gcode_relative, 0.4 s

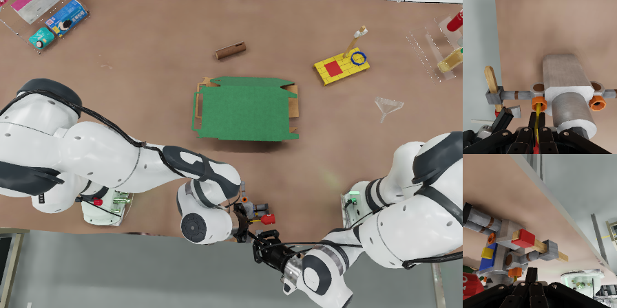R -165 -58 113, 45 67 -59, -83 55 -1, 0. L -120 -45 125, 8 -43 -90, 99 14 2, 6. Camera -145 23 1114, 26 0 -96, 5 -100 1

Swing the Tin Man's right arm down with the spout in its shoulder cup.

T1 G91 G1 X0.2 Y0.1 Z-19.3
T2 G91 G1 X0.0 Y0.0 Z0.0 A0.0 B0.0 C0.0 S0.5
